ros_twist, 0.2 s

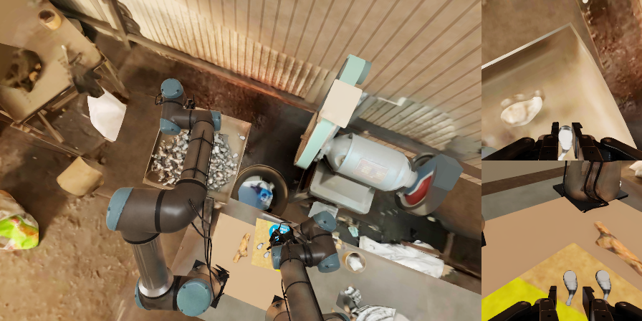R 233 -39 26, -58 34 -74, 50 87 0, 34. L 633 543 10, 0 -1 -100, 95 -31 0, 18. Camera 301 143 1234, 20 7 -98, 38 -92 1

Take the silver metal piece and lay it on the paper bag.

right_twist: {linear: {x: 0.032, y: -0.019, z: 0.059}, angular: {x: -0.04, y: -0.01, z: -0.04}}
right_gripper: {position: 0.033}
left_twist: {linear: {x: -0.013, y: -0.016, z: 0.117}, angular: {x: 0.00, y: 0.00, z: 0.00}}
left_gripper: {position: 0.000}
